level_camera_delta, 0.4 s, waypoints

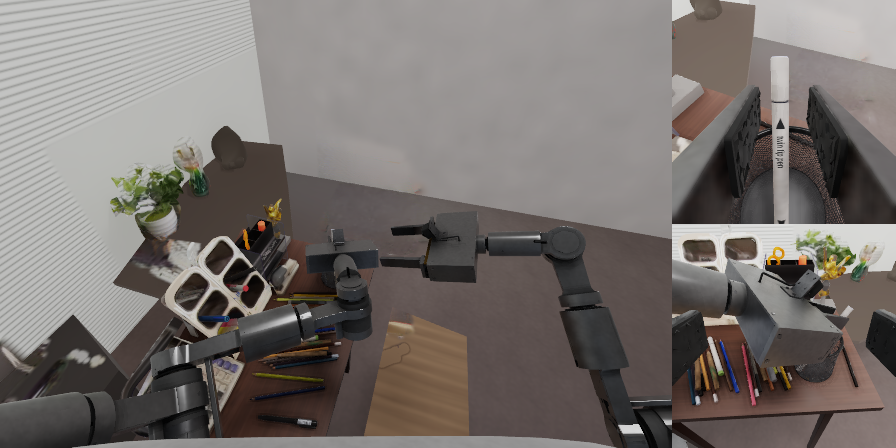R 126 500 507, -88 35 33, 35 0 94, 94. L 0 617 645, -10 46 88, 99 0 11, 26. Base. Camera 746, 0 65 76, 100 0 0

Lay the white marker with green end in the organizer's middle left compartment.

R467497493499498498435 L493480476499499502501 B500500500
